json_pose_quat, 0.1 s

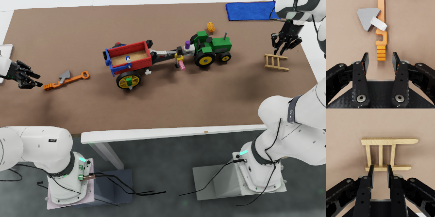R 454 -583 74, -18 4 -98, -24 -97 0, 25. L 348 542 76, 17 -43 -88, -93 -37 0, 45. Camera -235 17 914, 44 -3 -90, -6 -100 0
{"right": {"position": [0.454, -0.583, 0.074], "rotation": [0.009, -0.989, 0.120, 0.090], "gripper": 0.025}, "left": {"position": [0.348, 0.542, 0.076], "rotation": [0.136, 0.802, -0.546, 0.199], "gripper": 0.045}}

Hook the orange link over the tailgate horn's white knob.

{"right": {"position": [0.455, -0.583, 0.074], "gripper": 0.026}, "left": {"position": [0.350, 0.537, 0.058], "rotation": [0.136, 0.802, -0.546, 0.200]}}
